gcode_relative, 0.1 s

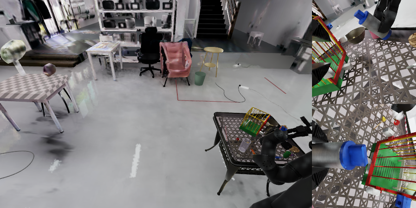R 344 -146 82, 44 56 -70, 74 -66 -6, 41. L 370 37 151, 49 -66 -57, 7 68 -73, 38. Camera -163 1197 1055, 77 -23 -59, -29 -96 0

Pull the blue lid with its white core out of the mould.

T1 G91 G1 X-0.5 Y0.1 Z0.2 A0.0 B0.0 C0.0 S0.0
T2 G91 G1 X-0.9 Y-13.5 Z6.2 A3.2 B0.0 C-1.7 S37.2
